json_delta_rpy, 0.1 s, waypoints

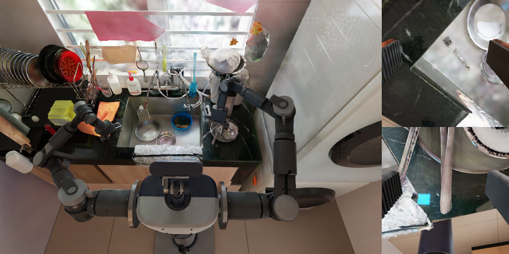R 490 -194 88, -21 5 -98, -29 -96 2, 74. L 465 432 76, 31 2 -95, 66 -72 21, 74. Camera -183 -45 1167, 55 0 -84, 2 -100 1

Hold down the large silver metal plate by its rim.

{"right": {"position": {"x": 5.9, "y": -10.6, "z": -5.4}, "rotation": {"roll": 0.8, "pitch": 0.4, "yaw": -5.9}}, "left": {"position": {"x": 2.0, "y": 1.0, "z": 2.8}, "rotation": {"roll": 0.0, "pitch": 0.0, "yaw": 0.1}}}
